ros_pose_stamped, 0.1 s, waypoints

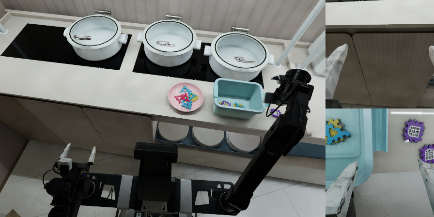R 406 -504 162, 43 -16 -89, -12 -99 12, 75. L 134 330 112, 100 -1 -6, -1 -100 -6, 99. Camera -120 -27 894, 52 3 -85, 8 -100 1
right_pose: {position: {x: 0.4055, y: -0.5039, z: 0.1623}, orientation: {x: 0.971, y: -0.045, z: 0.223, w: 0.073}}
right_gripper: {position: 0.0753}
left_pose: {position: {x: 0.1342, y: 0.3302, z: 0.1121}, orientation: {x: -0.726, y: 0.024, z: -0.687, w: 0.019}}
left_gripper: {position: 0.0992}

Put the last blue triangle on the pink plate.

right_pose: {position: {x: 0.4195, y: -0.4484, z: 0.1618}, orientation: {x: 0.971, y: -0.036, z: 0.226, w: 0.071}}
right_gripper: {position: 0.0863}
